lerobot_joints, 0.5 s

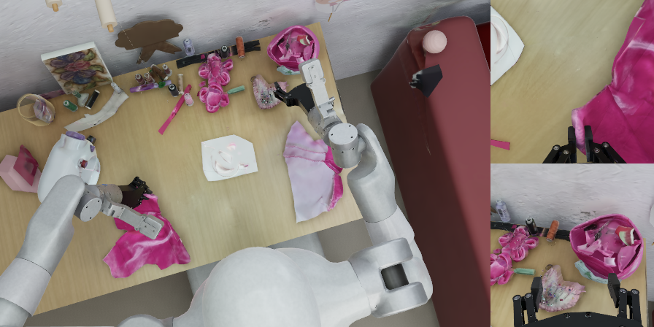R joints -8 20 -1 -127 31 61 -10, 458 -221 188, 80 14 -59, 15 -99 -2, 71. L joints -71 69 101 -105 4 -18 -49, 318 208 81, -2 -41 -91, -66 69 -30, 9. Camera 149 -8 1484, 12 -3 -99, -30 -95 0
{"right_j1.pos": -8.4, "right_j2.pos": 20.1, "right_j3.pos": -0.8, "right_j4.pos": -126.8, "right_j5.pos": 30.7, "right_j6.pos": 61.2, "right_j7.pos": -10.0, "right_grip.pos": 100, "left_j1.pos": -71.3, "left_j2.pos": 69.3, "left_j3.pos": 101.2, "left_j4.pos": -105.5, "left_j5.pos": 4.4, "left_j6.pos": -17.9, "left_j7.pos": -49.5, "left_grip.pos": 12}

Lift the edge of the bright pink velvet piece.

{"right_j1.pos": -8.4, "right_j2.pos": 20.1, "right_j3.pos": -0.8, "right_j4.pos": -126.8, "right_j5.pos": 30.7, "right_j6.pos": 61.2, "right_j7.pos": -10.0, "right_grip.pos": 100, "left_j1.pos": -70.4, "left_j2.pos": 63.2, "left_j3.pos": 102.5, "left_j4.pos": -106.6, "left_j5.pos": 8.4, "left_j6.pos": -7.3, "left_j7.pos": -51.6, "left_grip.pos": 0}
